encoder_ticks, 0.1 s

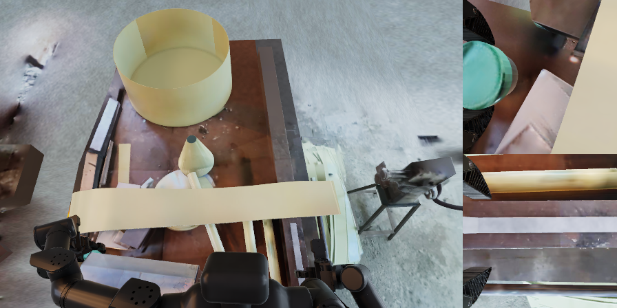R joints 61 -42 -35 -145 -102 68 -54, 110 -328 179, 12 0 -99, -1 -100 0, 85. L joints -57 71 -89 -48 90 62 -12, 238 640 92, -11 -3 -99, 34 -94 -1, 77. Camera 32 14 1440, 47 -3 -88, -5 -100 1
2740,1575,1655,403,884,2821,1431,85,1404,2853,1039,1502,3073,2750,1908,77

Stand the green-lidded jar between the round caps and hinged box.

2740,1575,1655,403,884,2821,1431,85,1340,2900,1059,1439,3067,2821,1937,64
